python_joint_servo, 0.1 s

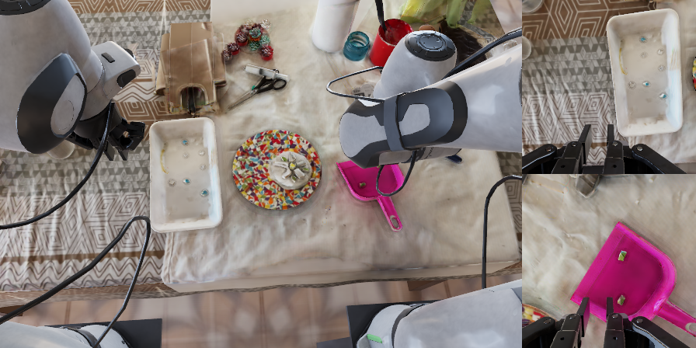R joints 10 -4 -6 -161 0 156 50, 376 -268 78, 0 0 -100, -72 -69 0, 21. L joints -14 -29 1 -159 1 130 -12, 346 221 206, 0 1 -100, -5 -100 -1, 21. Camera -3 -2 863, 41 -5 -91, -6 -100 2
right.servo_j([0.174, -0.078, -0.096, -2.804, -0.001, 2.723, 0.875])
right.gripper.move(0.021)
left.servo_j([-0.246, -0.501, 0.018, -2.771, 0.020, 2.265, -0.202])
left.gripper.move(0.021)

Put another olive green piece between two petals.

right.servo_j([0.110, -0.027, -0.141, -2.787, 0.011, 2.758, 0.999])
